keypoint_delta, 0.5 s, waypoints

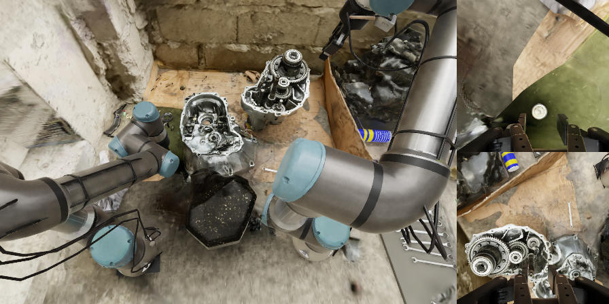R 283 515 619, -23 97 11, -44 0 -90, 31. L -276 934 489, 0 100 -1, -57 0 82, 46. Camera 986, -1 88 48, 100 2 0

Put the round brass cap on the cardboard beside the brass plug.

R500500500498500496502500504 L500539498503499496497500503
